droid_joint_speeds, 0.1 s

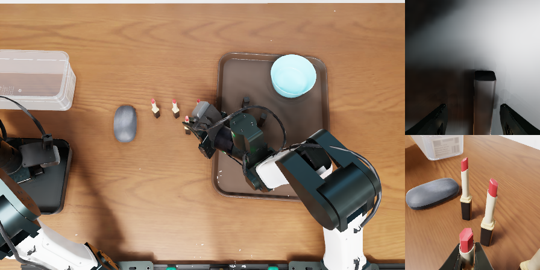R joints 36 120 42 59 -22 -7, 357 76 66, 50 81 -31, 85 -53 -1, 9. L joints 40 110 66 -46 1 110, 245 471 24, 0 1 -100, -94 -35 -1, 41. Camera 26 42 908, 34 0 -94, 0 -100 0

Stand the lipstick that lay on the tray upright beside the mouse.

[0.01, -0.05, 0.02, -0.12, 0.02, -0.05, 0.61, 0.00, 0.03, 0.05, -0.06, 0.00, 0.00, 0.67]
